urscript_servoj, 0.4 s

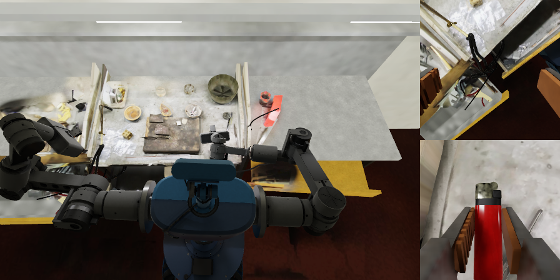R joints -20 99 -75 -142 -80 -102, 444 -22 49, 54 9 -84, 17 -99 0, 19. L joints -69 6 -116 -126 131 -5, 222 486 342, 29 -2 -96, -64 -74 -18, 68. Camera -165 -13 1140, 47 0 -88, 4 -100 2
servoj([-0.3415, 1.7282, -1.3135, -2.4748, -1.3997, -1.7785]) # right
rq_move(184) # right
servoj([-1.2039, 0.1083, -2.0188, -2.1925, 2.2921, -0.0805]) # left
rq_move(0) # left

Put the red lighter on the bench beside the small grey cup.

servoj([-0.2508, 1.7042, -1.0889, -2.2883, -1.1501, -2.1288]) # right
rq_move(255) # right
